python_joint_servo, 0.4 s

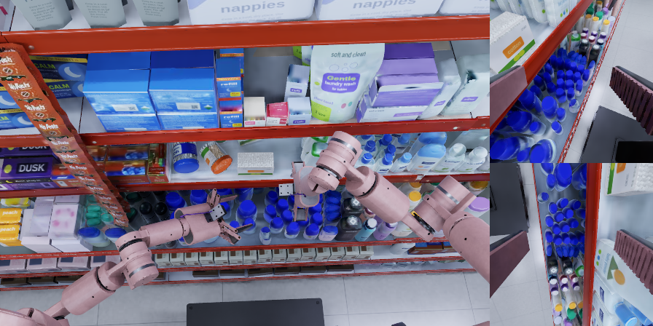R joints -39 93 57 -88 23 112 -34, 398 -102 93, 27 5 -96, 96 -2 27, 81. L joints -87 -93 141 -121 0 59 2, 361 33 76, 36 -74 -57, -91 -41 -3, 81. Camera 0 39 1188, 41 -1 -91, -4 -100 0
right.servo_j([-0.680, 1.625, 1.002, -1.535, 0.402, 1.956, -0.585])
right.gripper.move(0.081)
left.servo_j([-1.527, -1.630, 2.464, -2.116, 0.008, 1.034, 0.035])
left.gripper.move(0.081)

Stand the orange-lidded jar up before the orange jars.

right.servo_j([-0.720, 1.556, 1.044, -1.648, 0.484, 2.022, -0.586])
left.servo_j([-1.774, -1.694, 2.720, -1.968, 0.395, 1.436, 0.276])
